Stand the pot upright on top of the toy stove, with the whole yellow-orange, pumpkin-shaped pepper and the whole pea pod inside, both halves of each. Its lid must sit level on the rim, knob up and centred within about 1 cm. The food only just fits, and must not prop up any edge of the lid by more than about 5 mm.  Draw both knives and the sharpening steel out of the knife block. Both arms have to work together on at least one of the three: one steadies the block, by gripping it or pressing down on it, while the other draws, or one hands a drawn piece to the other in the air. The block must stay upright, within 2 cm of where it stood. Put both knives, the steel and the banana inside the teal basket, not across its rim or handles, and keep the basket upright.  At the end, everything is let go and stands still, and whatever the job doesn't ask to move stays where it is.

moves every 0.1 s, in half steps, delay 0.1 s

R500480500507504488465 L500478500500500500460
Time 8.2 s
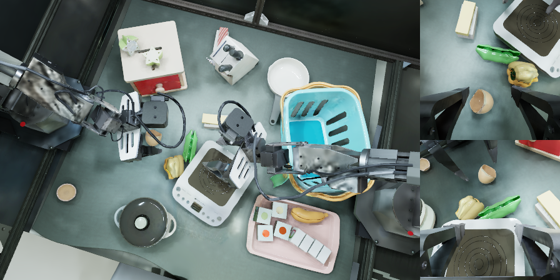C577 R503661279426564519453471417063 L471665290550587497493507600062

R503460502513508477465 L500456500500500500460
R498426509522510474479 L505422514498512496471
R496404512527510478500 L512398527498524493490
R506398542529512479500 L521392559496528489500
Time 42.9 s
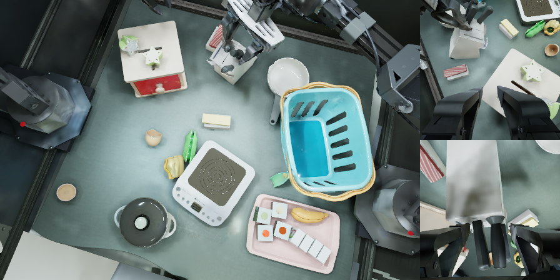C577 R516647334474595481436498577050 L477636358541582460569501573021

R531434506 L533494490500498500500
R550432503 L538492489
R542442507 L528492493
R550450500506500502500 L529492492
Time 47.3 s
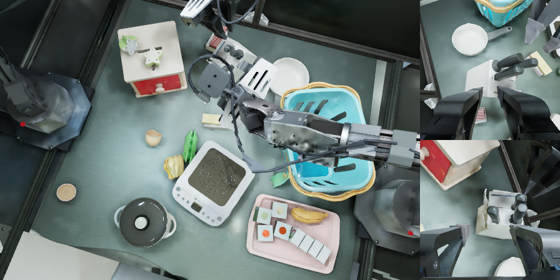C577 R515643321472563572451555433050 L514642347546582465561499579021

R501500506
R501500506
hold
R501500506
hold
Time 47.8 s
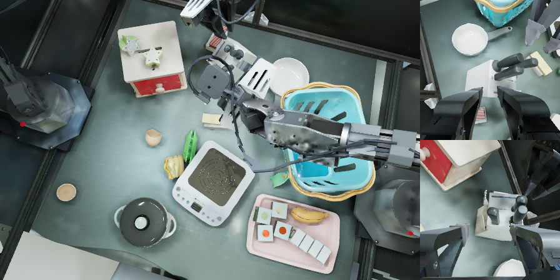C577 R515643322472563573451556433050 L514642347546582465561499579021

hold
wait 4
L501504498500504500500
L504508498500508500500
L507512498500510500500
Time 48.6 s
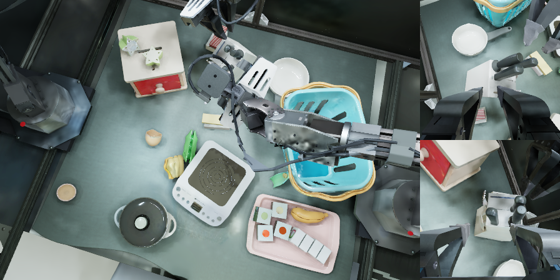C577 R515643322472563573451556433050 L513643346545582464564499577021

L507514500500508500500
L509510502498506499500
L508508503
L506508502
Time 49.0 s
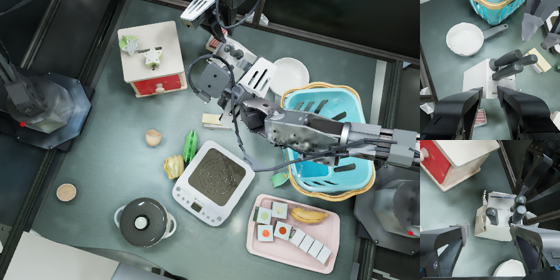C577 R515643322472563573451556433050 L514645346543582462566500575021

L504508505
L505510504
L500514503
L498516503
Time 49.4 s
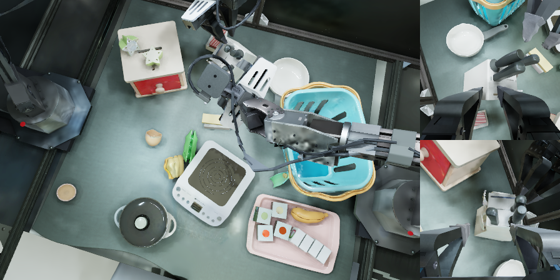C577 R515643322472563573451556433050 L514646346544582462567499575021

L496518502
L495518504
L498518503
L496520505
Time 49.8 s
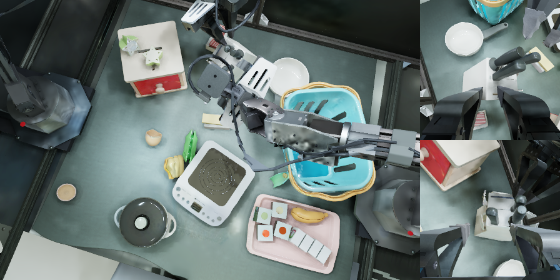C577 R515643322472563573451556433050 L514648346544582462567499574021

L495520504
L495520504
L495520504
L500500500500500500500
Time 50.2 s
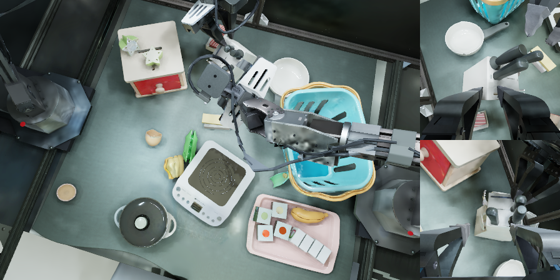C577 R515643322472563573451556433050 L514648346545581462566498575021

L500500500
L498504499
hold
R498508509500504500478 L497508500
R500520520500506500478 L494510501
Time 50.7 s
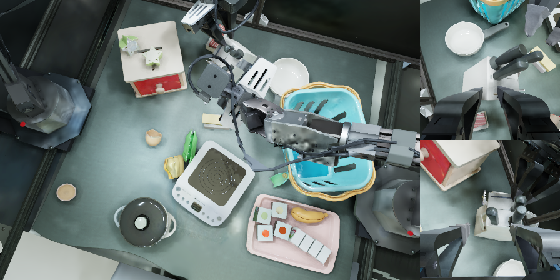C577 R515644322472563573451556433041 L514648346545581462566498575021

R499526527500508500488 L494512501
R497524530502508501500 L490518500
R495512519 L492516497
R495512516 L494514498
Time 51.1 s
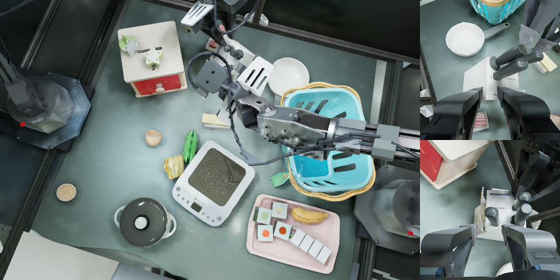C577 R515648327476563574448556436029 L514648346546580463566497575021

R494510518500502500500 L493514500
R495512519500504500500 L493514500
R497506513 L494514498
R496504509 L494516498
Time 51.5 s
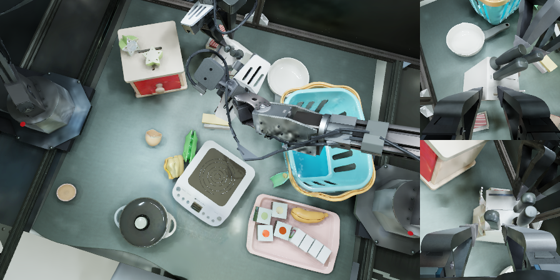C577 R515651329477563574447556436029 L514648346546580463566497575021

R494502511 L494514498
R495504514 L493514500
R495506514 L493516500
R496506515 L493516500
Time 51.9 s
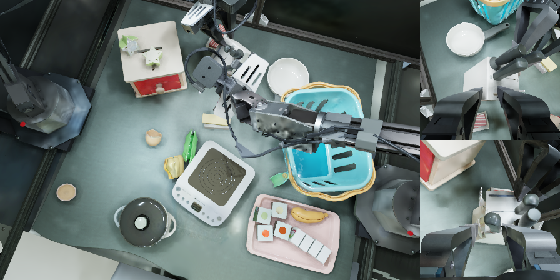C577 R514652331477563574447556436029 L514648346546580463566497575021

R497502510 L493514500
R496498505 L494514498
R496496502 L494516498
R497496500 L494514498
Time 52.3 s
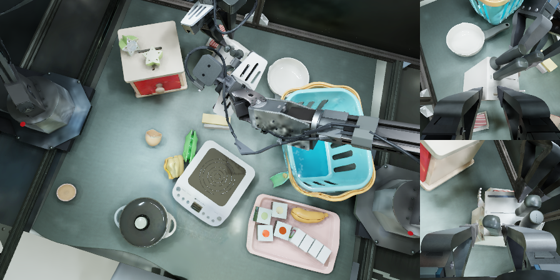C577 R514653332477563574447556437029 L514648346546580463566497575021

R497496500 L493516500
R499496502 L493514500
R499496502 L494516498
L493514500
L494514498
L494514498
L493516500
L493516500
L493514500
L493514500
L494514498
L493516500
L493516500
L493514500
L494514501
L494516498
L493514500
L492516497
L493516500
L493516500
R498500499500500500472 L493516500
R498498499500500500472 L493516500
R500500500500500500485 L493516500
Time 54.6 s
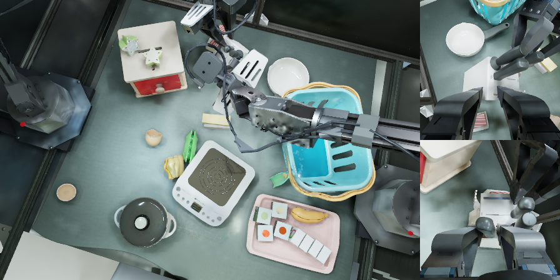C577 R514652333478562575446556437014 L514648346547580463566496575021

R500500500500500500487 L494514498
R500498500500500500487 L494514498
R498500499500500500487 L493514500
R498496496 L493514500
R495490494502500497490 L494514498
R495488494 L494514498
R492484491504498498490 L493514500
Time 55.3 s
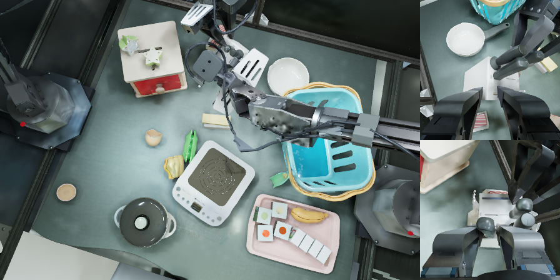C577 R514651333479562575446557438014 L514648346547580463566496575021

R490482490 L494514498
R490482490504498498490 L494514498
R490480490 L494514498
R490478490 L494514498
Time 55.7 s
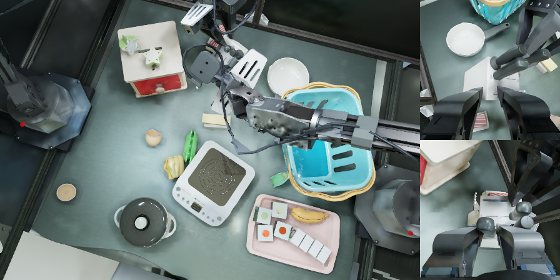C577 R513649332479561576447558438014 L514648346547580463566496575021

R488478489 L494514498
R491478488 L493514500
R490476487 L493514500
R488476486 L494514498
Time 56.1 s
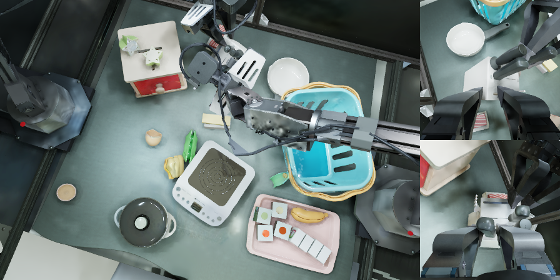C577 R513648331480562576447559439014 L514648346547580463566496575021

R488472489 L494514498
R488470489 L494516498
R488470486 L494514501
R488468486 L494514501
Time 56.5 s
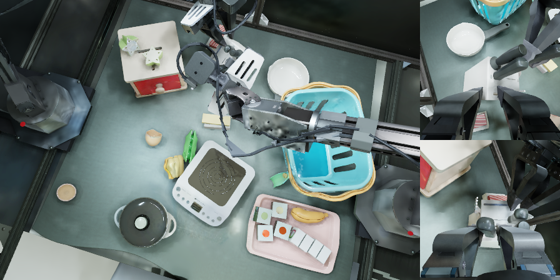C577 R512647330480562576448559439014 L514648346547580463566496575021

R487466485 L494512498
R488470486 L494514498
R488466486 L494514501
R488468486 L494514498
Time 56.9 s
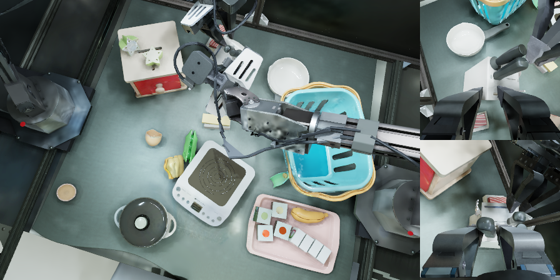C577 R511645329480562576448559439014 L514648346547580463566496575021

R488468486 L494514498
R488468486 L494514498
R488468486 L494514498
R488468486 L494514501
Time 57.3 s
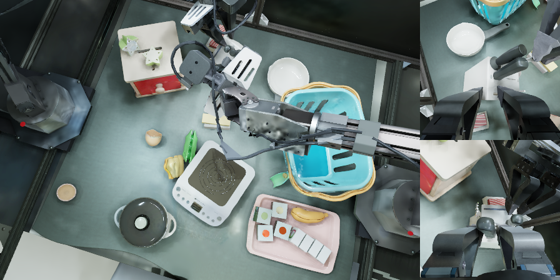C577 R510642328480562576448559439014 L514648346547580463566496575021

R490472487 L494514498
R493476490 L492516497
R493478490 L494514498
R494478491 L494514498
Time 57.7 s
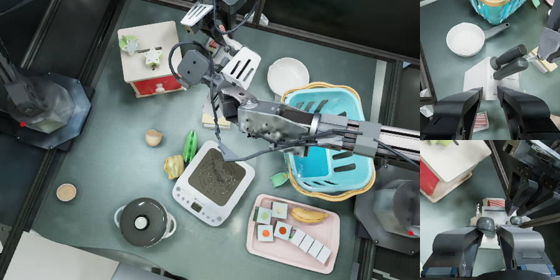C577 R509641328480562576448559439014 L514648346547580463566496575021

R495480494 L494514501
R495480494 L494514498
R495484494 L494516498
R496492495 L494514498
R498496499 L493514500
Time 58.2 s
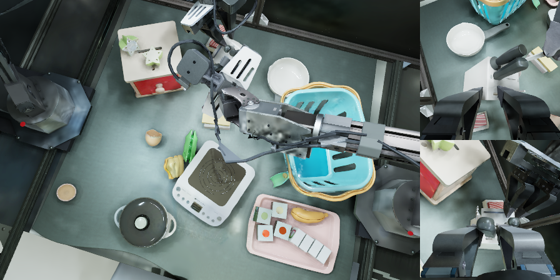C577 R509639327479561576447559438014 L514648346547580463566496575021

L494514498
L494514498
L494514498
R490478490 L494516498
R480454480 L493514500
R471440468 L493514500
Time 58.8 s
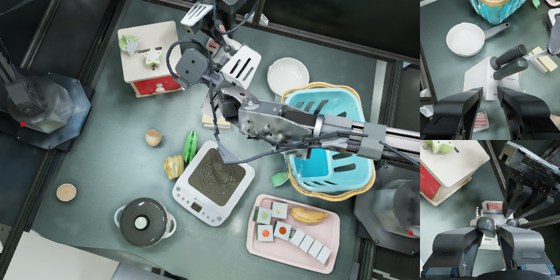C577 R507634325479561577448559439014 L514648346547580463566496575021

R469434464 L493514500
R494430452488512503490 L494514498
R515426441478524506490 L494514498
R540444440474526505490 L494514498
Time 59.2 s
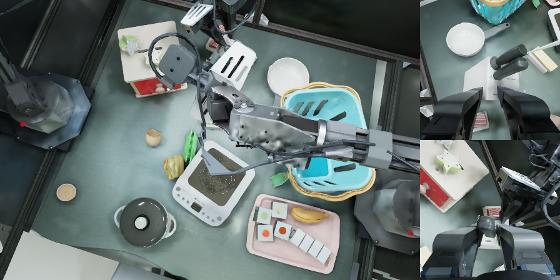C577 R505623318483564575443555439014 L514648346547580463566496575021

R557462445476524505490 L494516498
R563472450476522505490 L494514498
R543486467485514503490 L494514498
R549502469483514502490 L493514500
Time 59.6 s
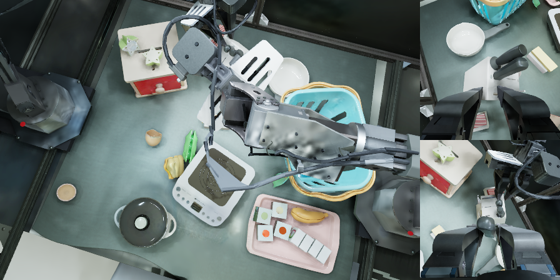C577 R514614309489572568434546441014 L514648346547580463566496575021

R563514467482518501490 L494516498
R576516463479520501490 L493514500
R554516476484514501490 L494514498
R555520477484514501490 L494514498
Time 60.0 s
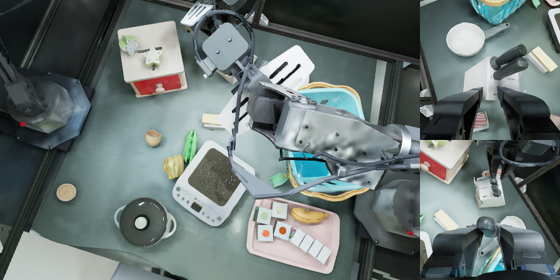C577 R524614304492578562427538443014 L514648346547580463566496575021

R568528477480520500490 L494514498
R581530473477522500490 L494514498
R559528485484518498490 L493514500
R557536488484518498490 L493516500
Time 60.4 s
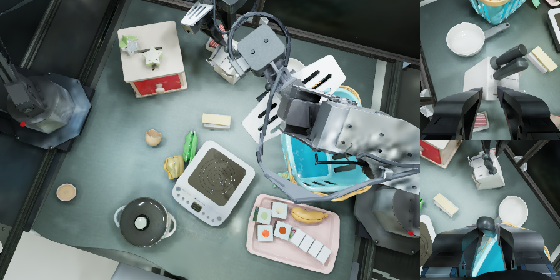C577 R535615298495584555421531447014 L514648346547580463566496575021

R566546483481520498490 L493514500
R580550481478522499490 L494514498
R558540489484516498490 L494514498
R554544488483516499490 L494514501
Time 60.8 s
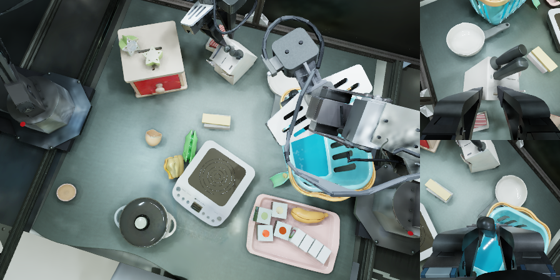C577 R546619295499589546415523453014 L514648346547580463566496575021

R562558485480520497490 L494516498
R573564483477524497490 L494514498
R551550489482518497490 L494514501
R550554490481518498490 L493514500
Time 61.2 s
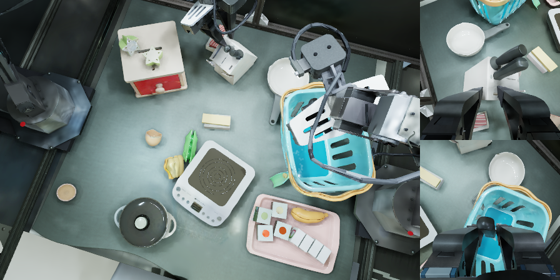C577 R555624292501592538411518459014 L514648346547580463566496575021

R557564485478520499490 L494514498
R566574483476522499490 L494516498
R548558489482516497490 L494514498
R544562488481518498490 L494516498
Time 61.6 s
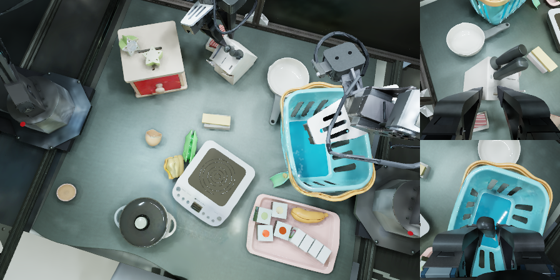C577 R565632289502596528406511467014 L514648346547580463566496575021

R548572486478520499490 L493514500
R558582484476524499490 L494514498
R543562490481518498490 L494514498
R536568489478520499490 L492516497
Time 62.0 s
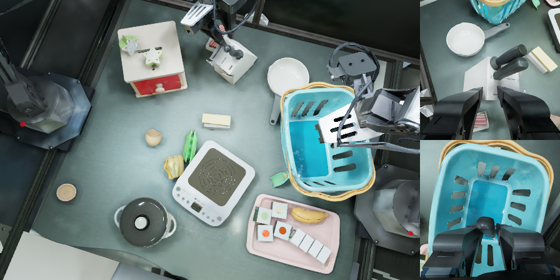C577 R572640287502598519403507476014 L514648346547580463566496575021

R535582487473522499490 L494516498
R531578489476522499490 L493514500
R524580491476520499490 L494514501
R516588489474520498490 L494514501
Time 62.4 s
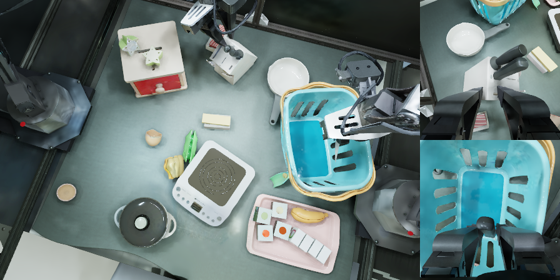C577 R575649285500600509401501486014 L514648346547580463566496575021

R514588495480514497490 L494514498
R513582500486508495490 L494514498
R510572510489504494490 L494514498
R509562514490504493490 L494514498
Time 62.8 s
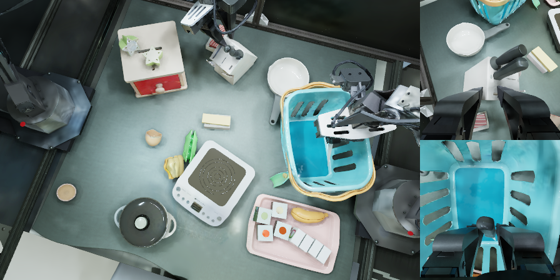C577 R575659287499600504400499491014 L514648346547580463566496575021

R511554516490504493490 L493514500
R511542508492502494490 L494514498
R512538504492502494490 L494514498
R510538503492502494490 L494514501
